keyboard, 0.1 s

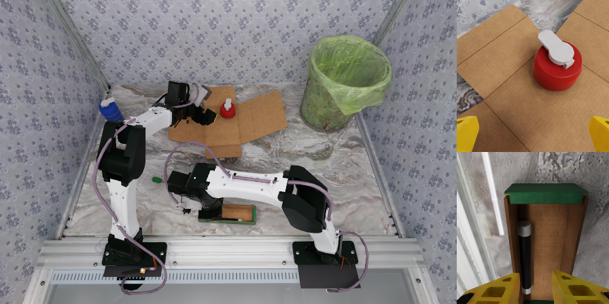R -50 782 232, 8 100 -1, 7 1 100, 23. L -97 767 648, 55 62 56, 73 -3 -68, 84. Camera 853, -1 87 50, 100 1 0

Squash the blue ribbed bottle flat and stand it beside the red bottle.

R> a1 x1 L> a8 r2 s2 q1
